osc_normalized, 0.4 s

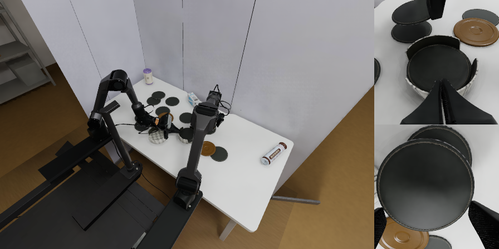R 406 -171 66, -6 0 -100, 82 -56 -5, 98. L 279 -31 48, 49 -71 -50, -82 -57 0, 0. Camera -265 -489 890, 54 39 -74, 59 -81 0

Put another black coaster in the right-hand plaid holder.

[-0.312, 0.048, 0.045, -0.101, 0.029, 0.224, -0.61, 0.000, 0.000, 0.000, 0.000, 0.000, 0.000, 1.00]
